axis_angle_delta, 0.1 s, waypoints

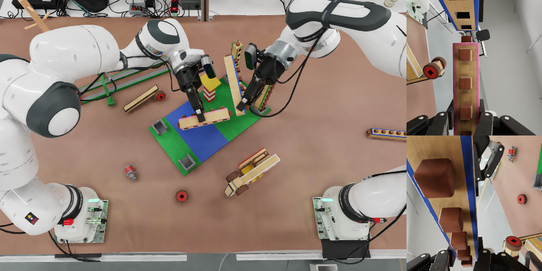R 260 -100 354, -74 61 -30, 21 -21 -95, 32. L 237 23 324, -94 -31 -14, -21 19 96, 32. Camera -87 15 1036, 35 1 -94, -1 -100 -1

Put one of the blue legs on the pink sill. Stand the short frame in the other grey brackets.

right position: -0.1 -0.2 0.3; rotation: -0.82 -0.26 -0.51 0.7; gripper: 0.0
left position: -0.1 0.3 0.4; rotation: -0.49 -0.86 0.11 0.8; gripper: 0.0
